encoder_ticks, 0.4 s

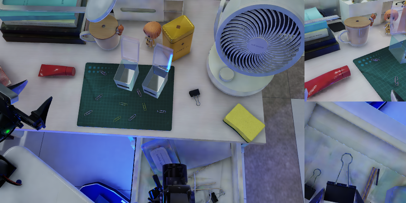R joints 34 116 45 -23 -14 -111, 181 -129 -95, -21 13 -97, 56 83 -1, 30. L joints 1 2 0 -10 -3 2, 233 312 115, 97 6 -24, 5 -100 -2, 88. Camera 219 -117 735, 26 23 -94, 57 -82 -5
2434,3372,2560,1785,1889,785,30,2060,2074,2051,1930,2014,2067,88

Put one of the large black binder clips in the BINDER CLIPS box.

2466,3253,2731,1618,1947,1212,0,2060,2074,2051,1930,2014,2067,88
